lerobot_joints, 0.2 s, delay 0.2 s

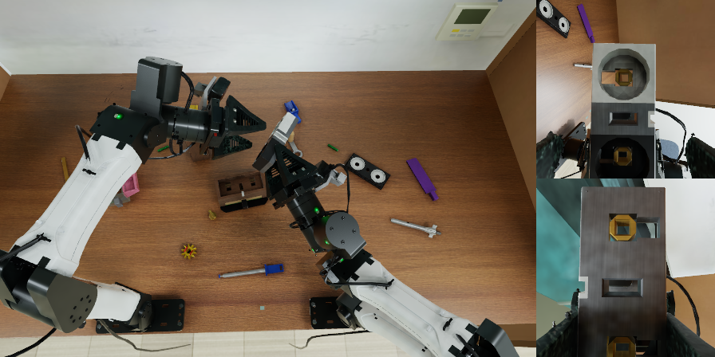R joints 40 48 17 47 10 103, 260 -64 327, 83 48 26, 8 36 -93, 50. L joints -22 87 86 -42 59 -46, 295 -20 349, 5 -94 -35, -8 -35 93, 79. Camera -46 -36 878, 43 -2 -90, -2 -100 2
{"right_j1.pos": 40.3, "right_j2.pos": 48.3, "right_j3.pos": 17.3, "right_j4.pos": 47.0, "right_j5.pos": 10.5, "right_j6.pos": 103.0, "right_grip.pos": 53, "left_j1.pos": -22.0, "left_j2.pos": 87.0, "left_j3.pos": 86.3, "left_j4.pos": -41.5, "left_j5.pos": 58.6, "left_j6.pos": -46.2, "left_grip.pos": 84}

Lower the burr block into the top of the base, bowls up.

{"right_j1.pos": 40.5, "right_j2.pos": 48.2, "right_j3.pos": 17.3, "right_j4.pos": 47.1, "right_j5.pos": 10.6, "right_j6.pos": 103.0, "right_grip.pos": 9, "left_j1.pos": -23.9, "left_j2.pos": 87.2, "left_j3.pos": 84.9, "left_j4.pos": -37.9, "left_j5.pos": 57.3, "left_j6.pos": -48.4, "left_grip.pos": 84}
